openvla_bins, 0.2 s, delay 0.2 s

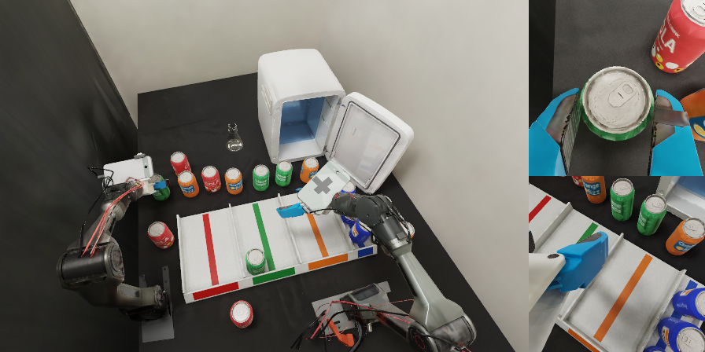R 81 84 847, -51 -3 86, 71 -58 40, 88. L -423 30 1042, -12 -7 99, 98 -14 11, 57. Camera 971, 2 -56 -83

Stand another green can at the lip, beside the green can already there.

135 120 130 129 136 138 250 133 125 118 129 128 131 79
